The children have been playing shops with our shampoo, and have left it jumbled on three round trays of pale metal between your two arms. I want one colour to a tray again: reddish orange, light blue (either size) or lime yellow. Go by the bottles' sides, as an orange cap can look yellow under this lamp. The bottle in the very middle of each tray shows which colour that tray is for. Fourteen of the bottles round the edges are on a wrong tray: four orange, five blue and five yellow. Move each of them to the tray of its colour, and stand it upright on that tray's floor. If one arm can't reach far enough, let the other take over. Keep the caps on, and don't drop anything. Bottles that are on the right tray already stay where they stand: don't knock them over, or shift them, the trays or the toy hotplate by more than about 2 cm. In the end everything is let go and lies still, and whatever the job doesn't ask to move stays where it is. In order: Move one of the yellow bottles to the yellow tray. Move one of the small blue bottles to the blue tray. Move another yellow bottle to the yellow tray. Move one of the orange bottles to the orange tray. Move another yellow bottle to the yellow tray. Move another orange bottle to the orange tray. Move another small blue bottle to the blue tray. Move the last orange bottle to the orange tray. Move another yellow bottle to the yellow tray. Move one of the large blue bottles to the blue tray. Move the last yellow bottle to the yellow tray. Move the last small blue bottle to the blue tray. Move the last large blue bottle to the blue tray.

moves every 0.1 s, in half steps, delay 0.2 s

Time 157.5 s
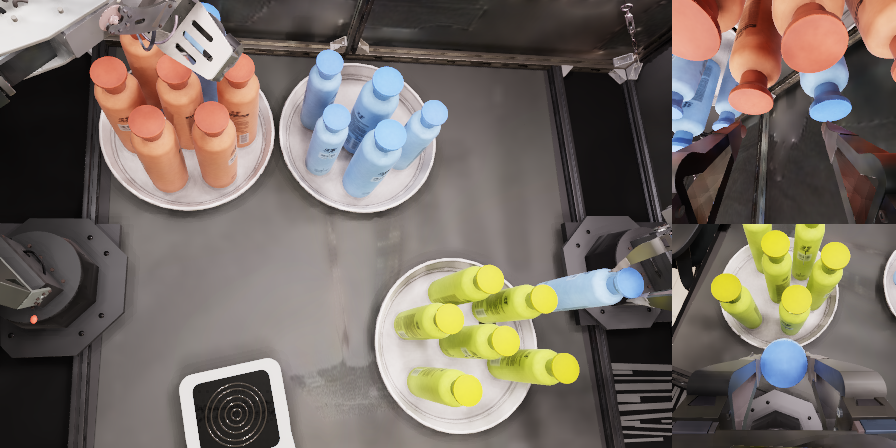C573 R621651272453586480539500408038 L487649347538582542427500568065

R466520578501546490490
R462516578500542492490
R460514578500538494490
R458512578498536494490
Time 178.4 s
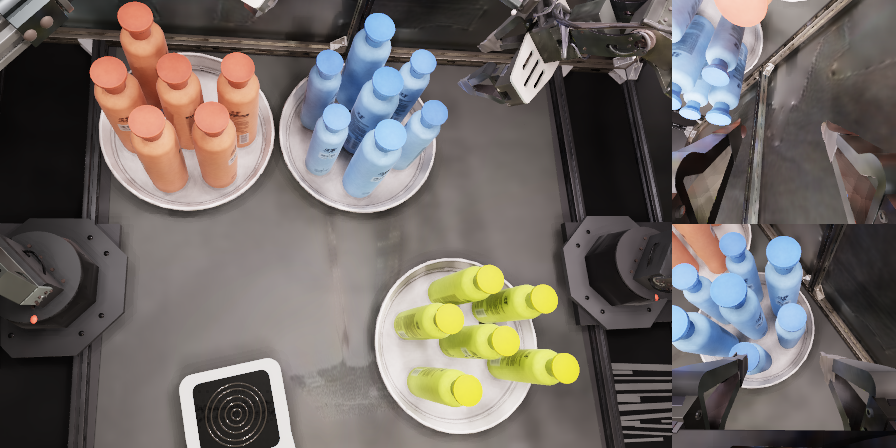C573 R573649347452583529448500415065 L499635360538583541426500568064

hold
hold
hold
hold
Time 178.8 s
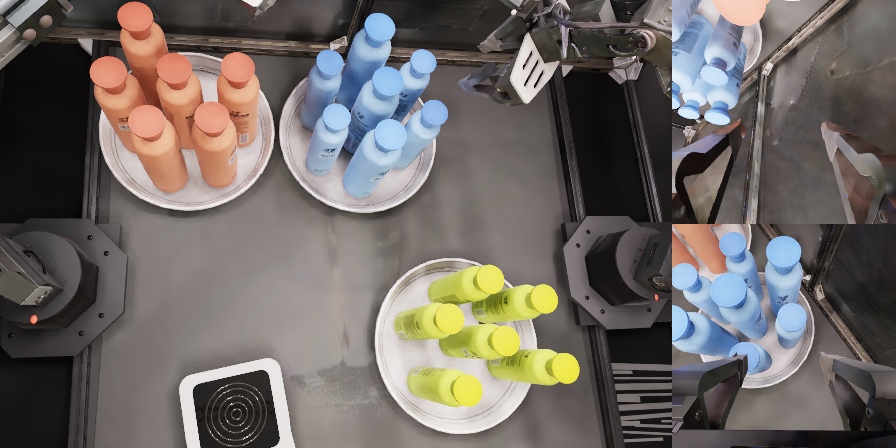C573 R573649347452583529448500415065 L498635360538583542426500567064

hold
hold
hold
hold
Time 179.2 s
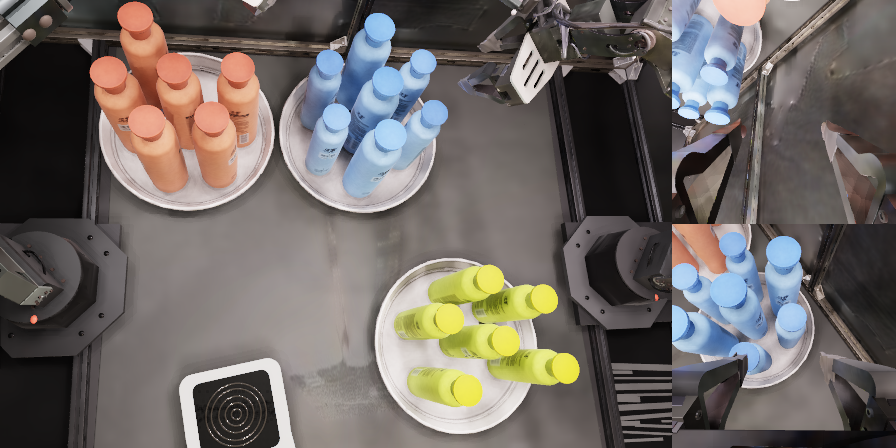C573 R573649347452583529448500415065 L498635360538583542426500567064

hold
hold
hold
hold
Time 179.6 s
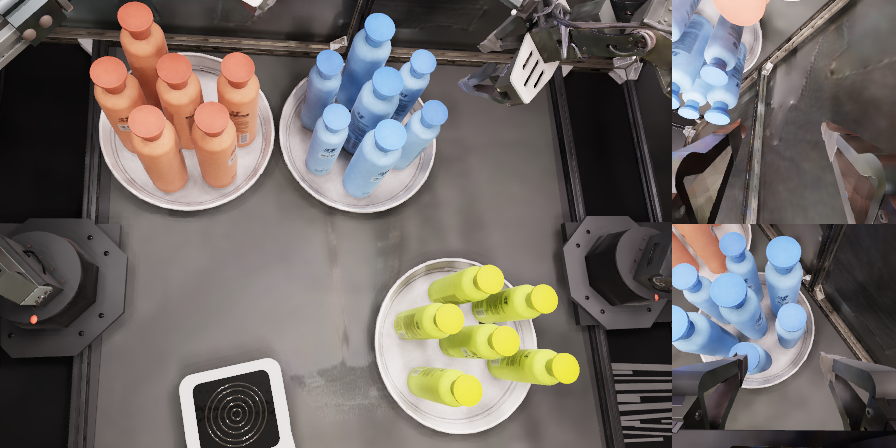C573 R573649347452583529448500415065 L498635360538583542426500567064

done
